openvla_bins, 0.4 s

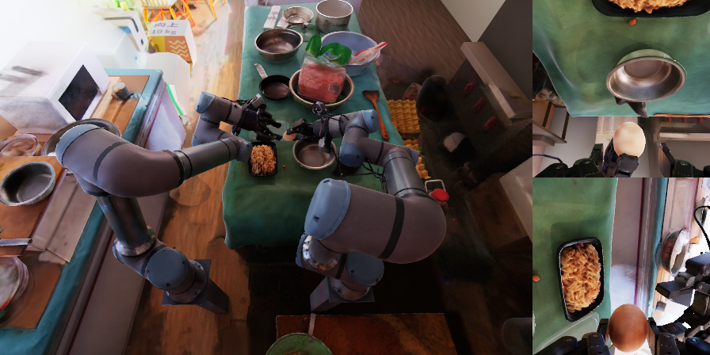R 104 -171 1035, -76 3 65, -60 -42 -68, 42. L 50 -180 1022, 88 25 42, -1 -85 53, 59. Camera 1405, -2 -53 -85

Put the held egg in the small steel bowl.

128 128 128 128 128 128 72 131 129 129 128 128 128 173
